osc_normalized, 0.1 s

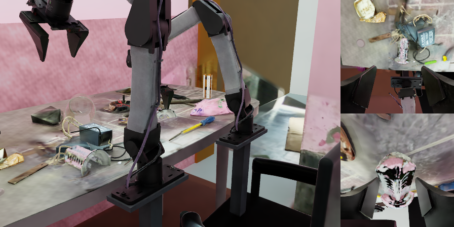R 307 -135 53, 1 1 -100, -43 -90 -1, 70. L 274 281 309, 49 2 -87, 1 -100 -2, 87. Camera -558 813 443, 62 -73 -30, -76 -65 0

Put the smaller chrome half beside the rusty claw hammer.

[0.102, -0.106, -0.006, 0.000, 0.001, 0.050, 0.31, 0.000, 0.000, 0.000, 0.000, 0.000, 0.000, -1.00]
